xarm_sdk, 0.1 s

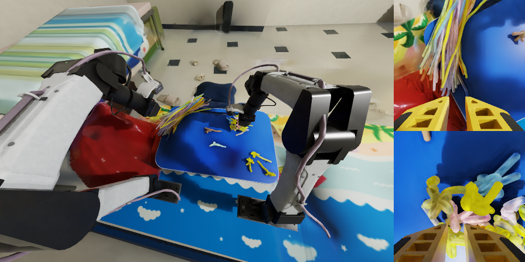R 374 -124 48, -19 18 -97, 98 -3 -20, 15. L 297 256 211, 38 -18 -91, -43 -90 0, 15. Camera 48 7 562, 43 15 -89, 17 -98 -8
right.set_servo_cartesian([373.6, -124.0, 47.6, -168.5, -9.6, 86.3])
right.set_gripper_position(134)
left.set_servo_cartesian([296.6, 256.1, 210.7, 179.9, -25.0, -25.5])
left.set_gripper_position(133)

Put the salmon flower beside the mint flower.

right.set_servo_cartesian([371.1, -123.4, 32.0, -167.1, -9.2, 86.1])
right.set_gripper_position(125)
left.set_servo_cartesian([296.8, 256.0, 211.0, 179.9, -25.1, -25.5])
left.set_gripper_position(134)
